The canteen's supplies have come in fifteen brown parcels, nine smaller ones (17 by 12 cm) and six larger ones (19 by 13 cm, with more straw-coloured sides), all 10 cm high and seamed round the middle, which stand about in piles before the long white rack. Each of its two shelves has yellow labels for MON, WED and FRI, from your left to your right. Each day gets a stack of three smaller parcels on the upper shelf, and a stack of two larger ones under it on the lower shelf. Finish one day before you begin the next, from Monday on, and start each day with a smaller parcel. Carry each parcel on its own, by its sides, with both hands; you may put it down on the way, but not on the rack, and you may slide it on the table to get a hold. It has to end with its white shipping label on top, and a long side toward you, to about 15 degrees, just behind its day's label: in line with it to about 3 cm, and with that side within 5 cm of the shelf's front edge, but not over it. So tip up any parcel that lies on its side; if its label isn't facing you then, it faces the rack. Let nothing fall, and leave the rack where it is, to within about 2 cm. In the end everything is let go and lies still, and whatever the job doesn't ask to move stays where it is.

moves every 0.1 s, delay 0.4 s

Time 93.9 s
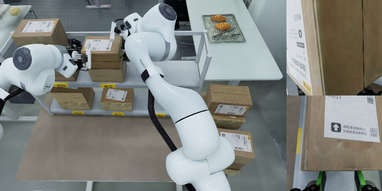C555 R464654417443576531505466594045e535656294 L419654420524564573496576435046e350645271

R503499499 L496500500
R501498499
hold
hold
hold
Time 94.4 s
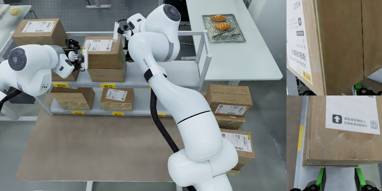C555 R466655417443576531505466594045e536655292 L416654420525564573496576435046e349645269

hold
hold
hold
hold
R505500498 L497499494501500500500
R510500496 L494499488502500501500
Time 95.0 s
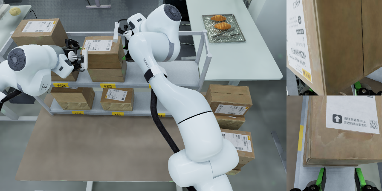C555 R466654416443576531505466594045e537654291 L416654420525563573496576435046e349645268

R523500491502499501500 L489499474504501501500
R532501488503498501500 L487500465506501501500
R538503484503499500500 L490502462506502500500
R537502484503499500500 L496503465505503500500
R537502484503498500500 L506503472504504498500
R540502483503498500500 L511504474504504497500
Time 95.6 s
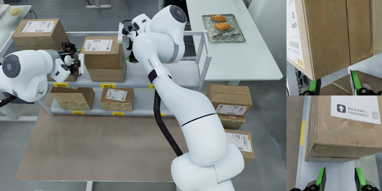C555 R473654414442575532504464593045e539652286 L413653413525561575495579439046e346644262

R544502480503499500500 L522505476503506497500
R547502477504499499500 L530506477503507496500
R556503473505499499500 L545508479502509494500
R559503471505499498500 L552510481502510494500
R562504469505500498492 L561510485502511494500
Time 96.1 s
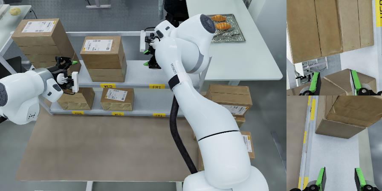C555 R493655405442574535502459591045e546645269 L414654396532553578493584446046e339644246

R561504469506500498492 L563509489502511494500
R561505470506501497485 L566510491502511494500
R561505471506502497492 L567509491502511494500
R560504473505503496484 L568508492502510494506
R562505473505503496491 L569509492502510494506
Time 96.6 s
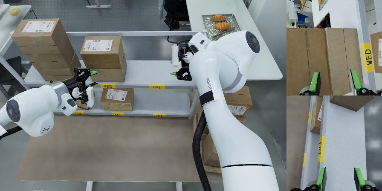C555 R524655390444572541500450587040e551644248 L439659385551546573493587450046e339644247

R562505475505504497485 L569509491502510494506
R562506475505504497492 L569509490502509495500
R562508477506505496486 L568509491503508495500
R562508477506506496493 L569508491503508495500
R560512477506506497490e507509478 L569510490503508496500
